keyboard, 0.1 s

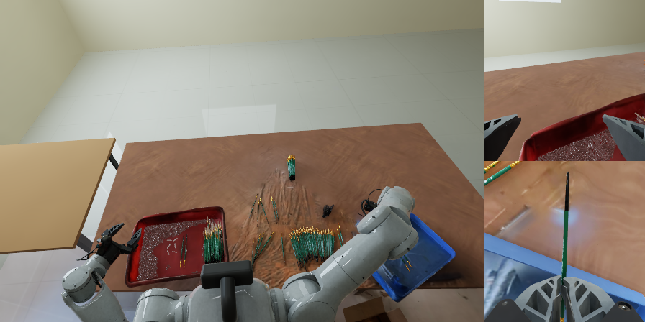R 577 1036 496, 15 98 14, 58 -20 79, 4. L -487 934 441, 28 28 92, 96 1 -30, 79. Camera 1152, -2 76 65, 100 3 0

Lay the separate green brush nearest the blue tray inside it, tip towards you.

R> d21 f11 s31 k1 e7 x4
